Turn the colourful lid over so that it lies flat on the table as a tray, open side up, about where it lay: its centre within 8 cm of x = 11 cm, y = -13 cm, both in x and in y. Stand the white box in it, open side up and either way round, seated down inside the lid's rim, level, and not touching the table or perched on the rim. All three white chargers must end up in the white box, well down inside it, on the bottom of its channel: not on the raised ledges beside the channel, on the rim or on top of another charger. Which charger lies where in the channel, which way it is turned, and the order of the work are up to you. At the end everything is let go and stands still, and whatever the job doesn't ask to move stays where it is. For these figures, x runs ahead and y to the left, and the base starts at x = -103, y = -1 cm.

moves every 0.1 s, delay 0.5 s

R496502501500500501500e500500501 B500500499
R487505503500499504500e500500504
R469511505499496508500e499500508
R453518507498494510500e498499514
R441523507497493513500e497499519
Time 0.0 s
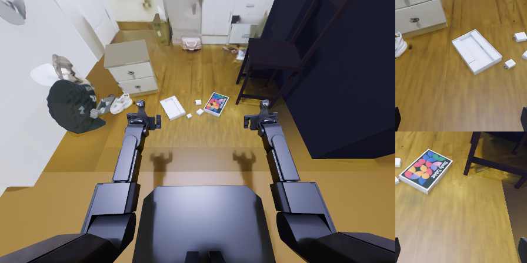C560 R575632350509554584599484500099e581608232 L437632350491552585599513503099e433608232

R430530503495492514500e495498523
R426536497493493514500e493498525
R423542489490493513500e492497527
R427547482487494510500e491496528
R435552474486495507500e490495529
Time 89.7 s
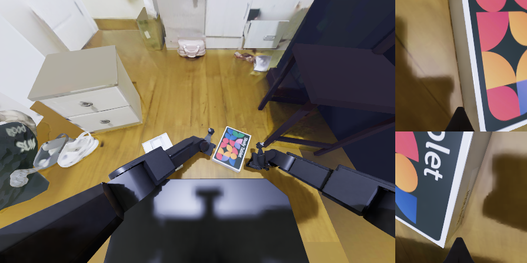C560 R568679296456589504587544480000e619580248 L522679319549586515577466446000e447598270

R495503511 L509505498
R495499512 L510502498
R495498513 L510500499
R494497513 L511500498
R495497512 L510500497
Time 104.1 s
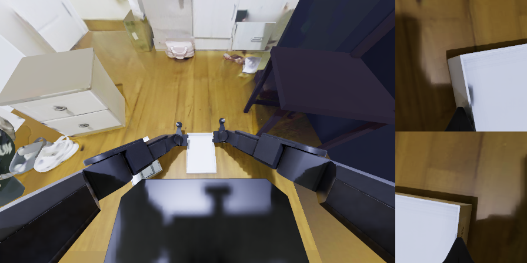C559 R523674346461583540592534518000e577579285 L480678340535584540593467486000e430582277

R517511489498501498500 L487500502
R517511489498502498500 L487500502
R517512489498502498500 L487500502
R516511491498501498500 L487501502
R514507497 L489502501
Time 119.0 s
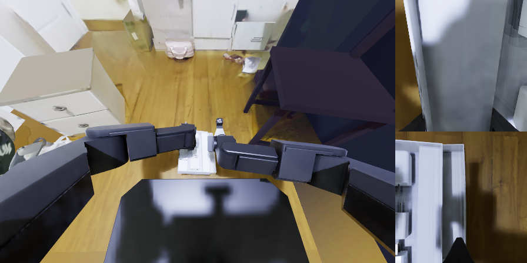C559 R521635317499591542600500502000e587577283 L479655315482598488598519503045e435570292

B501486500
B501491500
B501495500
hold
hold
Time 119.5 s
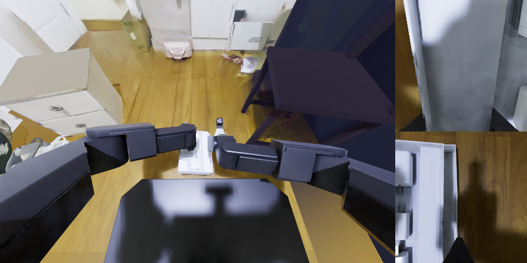C559 R523641316500591542600500500000e589583282 L482661315482598489598518501045e436576292

hold
L500504500
L500506501
L500512500
L498517500
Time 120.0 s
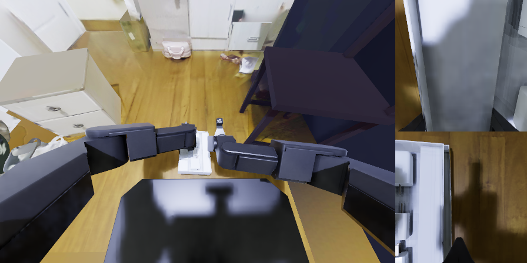C560 R524640315499591542600500502000e590582281 L483660313482598489598518502045e438575290

L496520499
L495520500
L499515505
L502510509
L505505512
L506502514
L506500518
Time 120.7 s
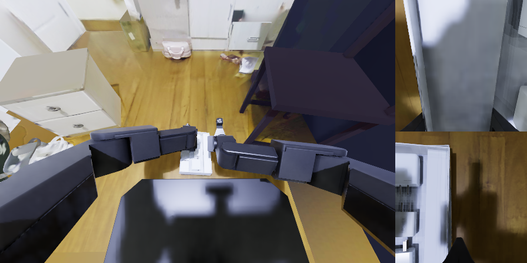C560 R524640315499591542600500502000e590582281 L485665313483598489599517501045e441577289

L506499520
L504501517503499501490
L502503513504499501490
L500507507505499501490
L499510502506498501490
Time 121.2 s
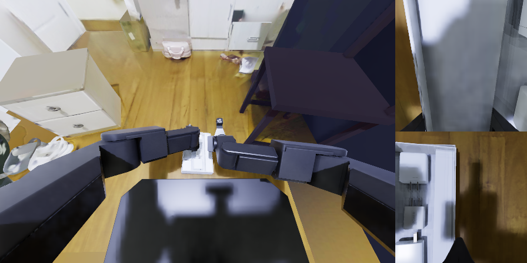C560 R524640315499591542600500502000e590582281 L488669316483598488598517501045e446579289

L498512498505499500490
L497514495503499498490
L495513497502499496490
L492513499500499494490
L488513500499498494490
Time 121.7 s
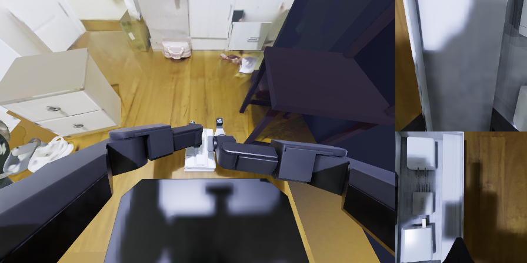C560 R524640315499591542600500502000e590582281 L491670322483598495599517502045e451578290

L482513500499497496490
L482512500499497498490
L483511501499498499490
L484511503500498498490
L483509503
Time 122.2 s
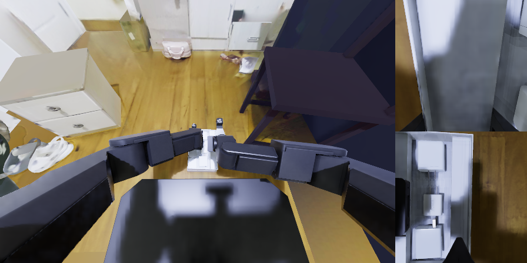C560 R524640315499591542600500502000e590582281 L495674321492600501600508501045e450582286

L481508503499497502490
L484507504499498502490
L485506504499498502490
L487504503
L488503504
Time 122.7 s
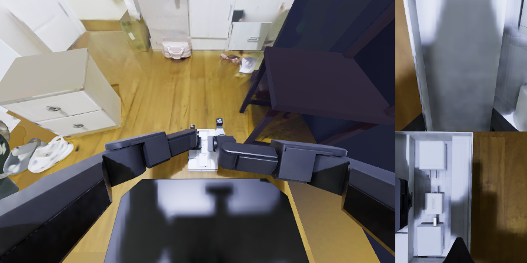C560 R524640315499591542600500502000e590582281 L494677322501600501600499501045e447583284

L489502503
L489502503
L490502504
L491502504
L492501504
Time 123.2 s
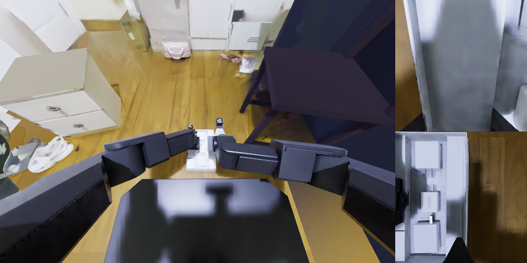C560 R524640315499591542600500502000e590582281 L492678322500600501600500502045e447584284

L495500503
L496500503
L497500502
hold
hold
L500501500500500500514
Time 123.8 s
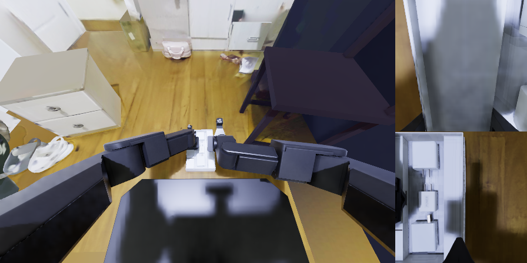C560 R524640315499591542600500502000e590582281 L491679322499600500600501503045e447584284

L500501500500500500513
L500501499500500500510
L500503496
L500505494
L499504495
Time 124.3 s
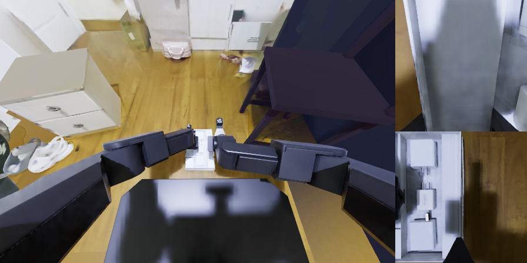C560 R524640315499591542600500502000e590582281 L490679323499600500600501503046e446583285

L500501495
L500498496
L501489495
L503482496
L503471496
L502464496
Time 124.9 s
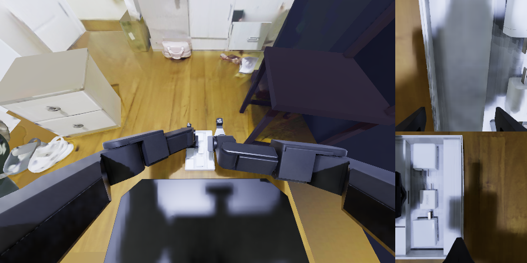C560 R524640315499591542600500502000e590582281 L490678324499600501600501504056e446583285

L502456498502503498500
L503455496502504498500
L504459494502504498500
L504464493502504499500
L504475495502504499500
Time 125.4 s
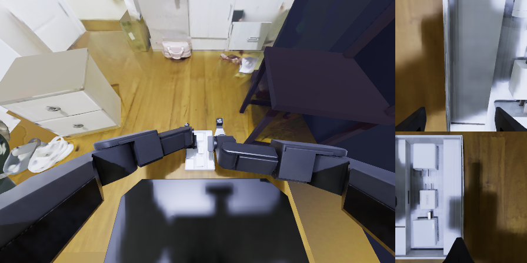C560 R524640315499591542600500502000e590582281 L487671321498600498600502507056e440581285

L504482497502503499500
L502491498
L502497499
hold
hold
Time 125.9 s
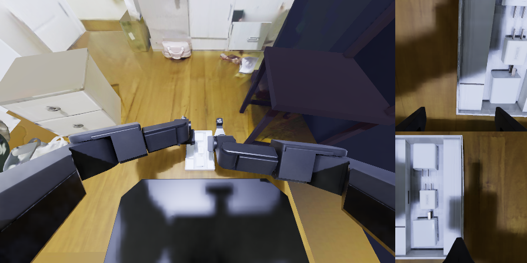C560 R524640315499591542600500502000e590582281 L486653318499600499600501506056e429575287

hold
hold
hold
hold
hold
hold
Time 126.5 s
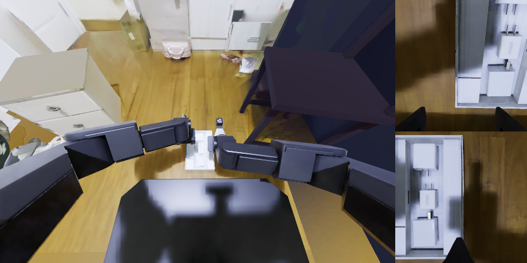C560 R524640315499591542600500502000e590582281 L486650318500600499600500505056e428574287

hold
hold
hold
hold
